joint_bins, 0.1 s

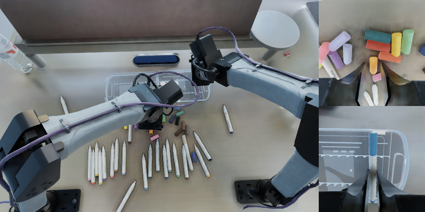R joints 28 115 80 -26 13 23, 412 -166 33, 51 3 -86, 4 -100 -1, 11. L joints -55 124 94 -54 -7 -48, 233 19 15, 16 -1 -99, -11 -99 0, 25. Camera 80 4 646, 35 -3 -94, -5 -100 1

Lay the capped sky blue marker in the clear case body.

128 128 128 128 128 128 0 128 128 128 128 128 128 70
